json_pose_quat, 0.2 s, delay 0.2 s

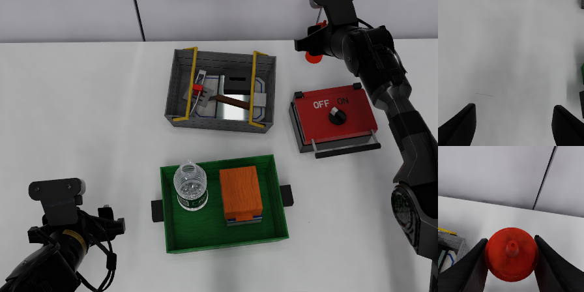R 609 -178 180, 70 13 -70, 19 -98 0, 35. L 254 247 149, 61 5 -79, 10 -100 1, 59. Camera 17 24 924, 43 0 -90, 0 -100 0
{"right": {"position": [0.609, -0.178, 0.180], "rotation": [0.036, -0.918, -0.087, -0.385], "gripper": 0.035}, "left": {"position": [0.254, 0.247, 0.149], "rotation": [0.013, -0.945, -0.047, -0.323], "gripper": 0.059}}

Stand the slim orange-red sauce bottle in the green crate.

{"right": {"position": [0.554, -0.153, 0.190], "rotation": [0.036, -0.919, -0.092, -0.381], "gripper": 0.027}, "left": {"gripper": 0.060}}
